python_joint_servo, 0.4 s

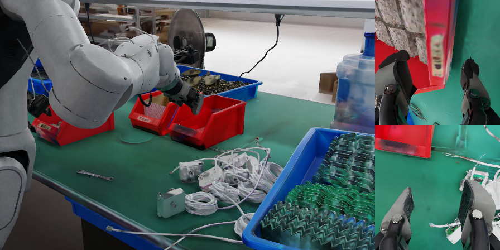R joints -122 -30 110 -136 -35 23 41, 382 -319 191, 76 11 -64, 14 -99 0, 56. L joints 123 -48 -56 -139 135 -24 -54, 204 182 77, 61 -6 -79, -79 1 -61, 59. Camera -477 -1029 525, 72 61 -33, 64 -77 0
right.servo_j([-2.135, -0.530, 1.913, -2.369, -0.607, 0.397, 0.713])
right.gripper.move(0.056)
left.servo_j([2.147, -0.836, -0.976, -2.430, 2.357, -0.426, -0.942])
left.gripper.move(0.059)

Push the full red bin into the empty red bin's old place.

left.servo_j([1.967, -1.007, -1.076, -2.352, 2.021, -0.768, -1.065])
left.gripper.move(0.060)
